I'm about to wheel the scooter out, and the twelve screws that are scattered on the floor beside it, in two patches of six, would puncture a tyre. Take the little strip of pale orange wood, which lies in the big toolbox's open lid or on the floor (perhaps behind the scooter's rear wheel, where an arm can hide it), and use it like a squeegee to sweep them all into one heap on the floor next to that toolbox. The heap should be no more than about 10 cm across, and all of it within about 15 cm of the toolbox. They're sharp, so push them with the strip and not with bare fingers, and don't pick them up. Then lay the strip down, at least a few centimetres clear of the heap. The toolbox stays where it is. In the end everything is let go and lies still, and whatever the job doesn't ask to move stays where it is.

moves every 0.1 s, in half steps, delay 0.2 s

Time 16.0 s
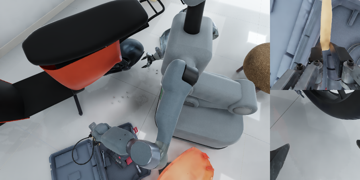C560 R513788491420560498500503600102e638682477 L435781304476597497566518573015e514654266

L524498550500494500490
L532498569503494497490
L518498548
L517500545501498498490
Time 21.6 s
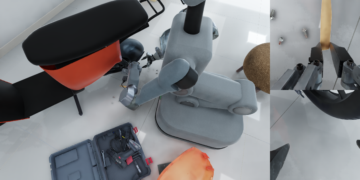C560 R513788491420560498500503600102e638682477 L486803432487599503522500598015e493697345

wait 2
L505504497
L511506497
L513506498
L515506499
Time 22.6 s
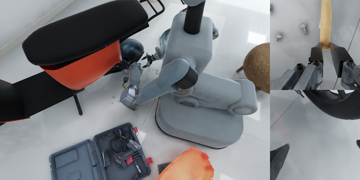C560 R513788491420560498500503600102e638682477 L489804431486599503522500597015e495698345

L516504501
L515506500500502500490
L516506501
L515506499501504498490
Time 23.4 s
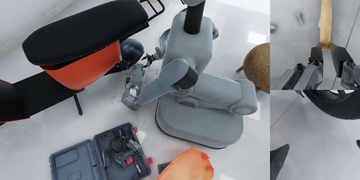C560 R513788491420560498500503600102e638682477 L494807431487599504524500597015e496699345

L511510499500502500490
L509510499
L504512499
L504514501
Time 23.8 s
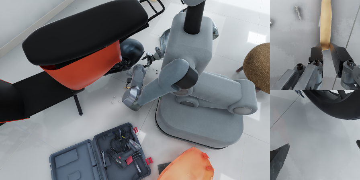C560 R513788491420560498500503600102e638682477 L496808431487599504525499597015e497700345

L503512499
L503506499500502500514
L503502499500502500514
L503500499500500500512
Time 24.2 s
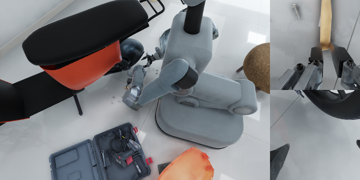C560 R513788491420560498500503600102e638682477 L496810431487599504525499597015e498700345

hold
hold
hold
hold
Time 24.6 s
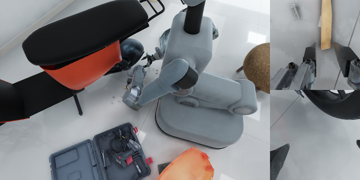C560 R513788491420560498500503600102e638682477 L497810431487599504525499597028e498700345

L501504498
L501508498
L500508500
L498506499
L499504502
L499504502
L501506503
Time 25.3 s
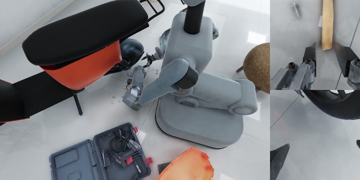C560 R513788491420560498500503600102e638682477 L496811431487599504525499597028e498700345

L501506503
L502506501
L500504500e511508499
L500500500
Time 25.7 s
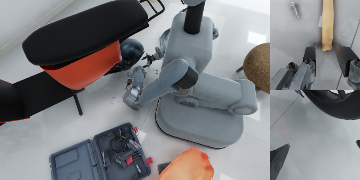C560 R513788491420560498500503600102e638682477 L496812431487599504525499597028e499701346

L500500500
hold
hold
L498498499500500500494
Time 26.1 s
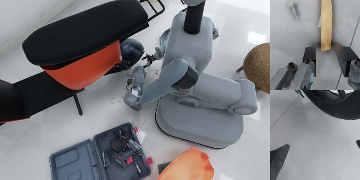C560 R513788491420560498500503600102e638682477 L496812431487599504526499597028e500701345

L498496499500500500494
L498496499500500500474
L498498499500500500476
L498498499500500500487
L498498499500500500487
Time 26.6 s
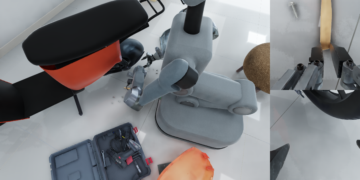C560 R513788491420560498500503600102e638682477 L497812431487599504526499597014e499701344

L498498499500500500487
L497500501
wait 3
L493500475499510502490
L489500450499518502490
L480500433499524502490
L477498434500528500490
L477498440500524500490
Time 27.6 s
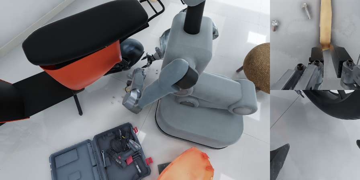C560 R513788491420560498500503600102e638682477 L494812423487599506536499593014e497699338

L473498441500518500490e489482442
L471498440500516500490e494482441
L472500445500512500490
L476498457500496500490
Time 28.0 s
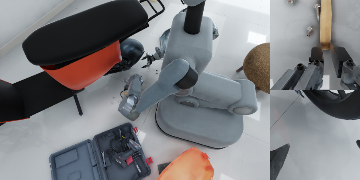C560 R513788491420560498500503600102e638682477 L488812410488599507550500587014e493694326

L474498462500480500490
L482500477500468500490
L490500486500464500490
L498502493500464500490
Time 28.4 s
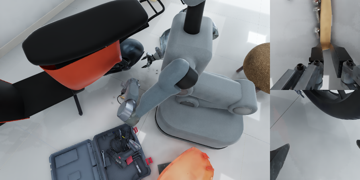C560 R513788491420560498500503600102e638682477 L483812402487599506539500592014e493693320

L496502494500464500490
L499502497503464499490e532524498
L497500497502464501490e534524498
L500502494500462500490
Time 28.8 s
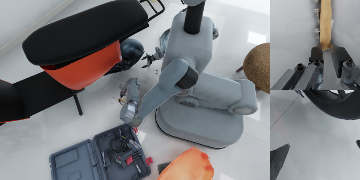C560 R513788491420560498500503600102e638682477 L481811401486599503513499599014e497696319

L499502496501462498490
L499502489501464498490
L499502483500464500490
L507502473500464500490
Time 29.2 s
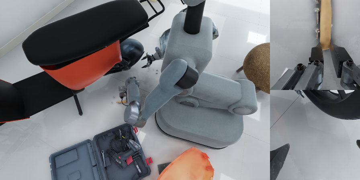C560 R513788491420560498500503600102e638682477 L480812399486599499486499599014e502699318

L512502464500464500490
L515500459500472500490
L517500459501478498490
L516500469501486498490e525504474
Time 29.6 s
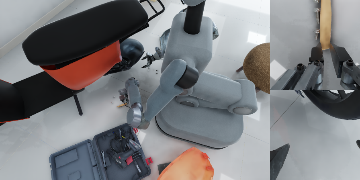C560 R513788491420560498500503600102e638682477 L481812392486599495462499592014e507700315

L512500476500492500490e521502480
L504476501
L491454520
L470460549502512501490
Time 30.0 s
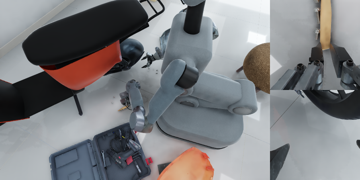C560 R513788491420560498500503600102e638682477 L484811387487599493455500589014e509700312

L454476563502524501490
L464490547499520502490
L464498539499520502490
L462502547500528500490
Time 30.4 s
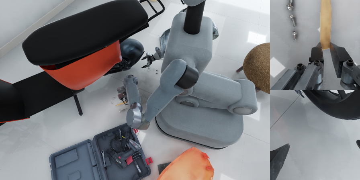C560 R513788491420560498500503600102e638682477 L477804397486599496465499594014e504700317

L460500546500524500490
L458500545499524502490
L462502547499526502490
L463500545499522502490
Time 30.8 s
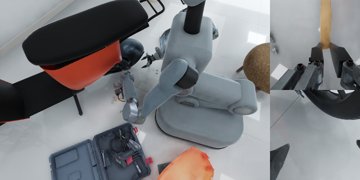C560 R513788491420560498500503600102e638682477 L470805406486599499484499599014e499698324

L476500524499512502490
L482502517499510502490
L483502522498514499490
L481500525500512500490
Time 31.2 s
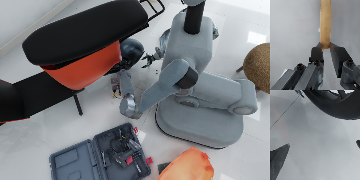C560 R513788491420560498500503600102e638682477 L465805412486599500495499600014e495697331

L481498521500508500490
L487502513500508500490
L489502513499508502490
L492502512499506502490
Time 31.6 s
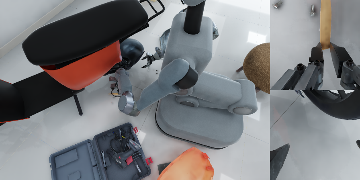C560 R513788491420560498500503600102e638682477 L461805417486599501502499600014e493696335

L493500515500506500490
L489500513500508500490
L491500510
L497500503
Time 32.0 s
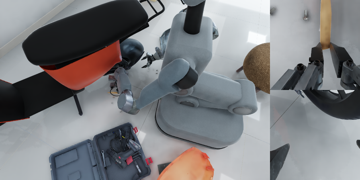C560 R513788491420560498500503600102e638682477 L460805419486599502507499600014e492696337

hold
hold
hold
R503500490501498496460 L504518501500504500490
R508502482501498490460 L504534499500508500490
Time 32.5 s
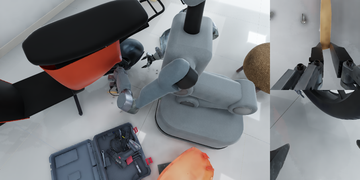C560 R513788491420560498500503600102e638681477 L459805419486599502508499600014e492695338

R508500475502496488460 L505538491498504499490
R507498473502496488464 L504536487498496499490
R507498473501496490476 L500520479500480500490
R507496473501494490488 L496508467500466500490
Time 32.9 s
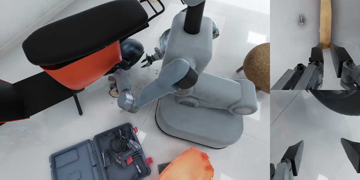C560 R514789488425567497498502600049e639680478 L459811419486599502510499600014e493696338

R510500476502496488500 L496502465498462499490
R508498475502496488500 L497502472500462500490
R507500471502494488500 L502502480503462499490
R506498475502494488500 L503502478501460498490
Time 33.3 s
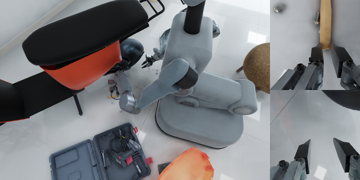C560 R516789483432573496496501600037e639678479 L458812413485599498484499599014e496698337

R506498475500496487500 L500500479501460498490
R504498476502496488500 L503500484501462498490
R504500476502496488500 L505502485500462500490
R501498477501496490500 L509502484500462500490
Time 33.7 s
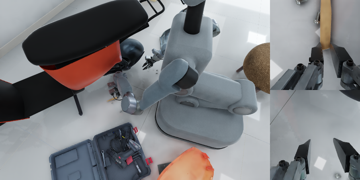C560 R519789478439579495493501600037e639678480 L457812409486599495457499590014e499701336

R500498479501496490500 L512502481501460498490
R502498480500496487500 L512502481501460498490
R500498481502496488500 L519500479501462498490
R497498482501496490500 L528500478501462498490
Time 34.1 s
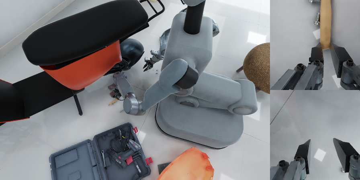C560 R520790474448585494490501600037e637679482 L458812404488599491432499574014e502703335

R500500481501496490500e481504525 L543502465501466498490
R501500484502496488500e478502531 L555502455501468498490
R498500487501496492500 L544502468501480498490
R495498488499496496500 L548500475501492498490
